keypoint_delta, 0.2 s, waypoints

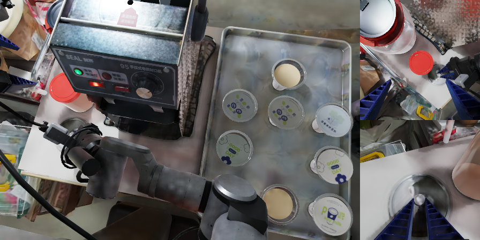R -360 696 131, -70 62 36, 46 0 89, 22. L -369 459 248, 30 94 18, 52 0 -85, 103. Camera 710, -5 97 25, 100 5 0

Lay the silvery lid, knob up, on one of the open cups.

R503477482504501506498501495 L500500500502500496498500504
